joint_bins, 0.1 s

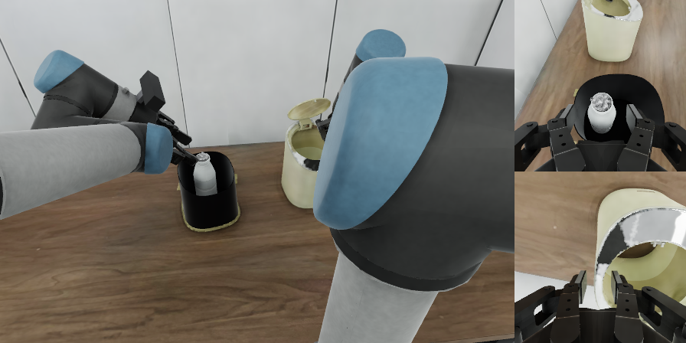R joints -198 -86 117 -141 -82 151, 573 -255 142, 37 3 -93, -21 98 -5, 29. L joints -196 -82 116 -147 -126 54, 530 79 172, 14 -65 -74, -98 -20 0, 60. Camera -116 11 707, 72 -9 -69, -12 -99 1

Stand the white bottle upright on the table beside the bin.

128 128 128 128 128 128 88 126 131 128 124 129 126 178
